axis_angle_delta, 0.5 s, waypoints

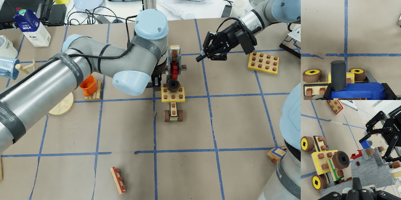R 612 -179 208, -30 82 -49, 37 58 73, 0. L 556 -19 171, 13 -2 -99, 99 2 13, 72. Camera 177 -20 802, 42 4 -91, -2 -100 -5

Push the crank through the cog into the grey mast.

right position: -0.2 0.9 -0.9; rotation: 0.20 0.80 -0.56 2.4; gripper: 0.0
left position: 0.0 0.0 0.0; gripper: 3.2
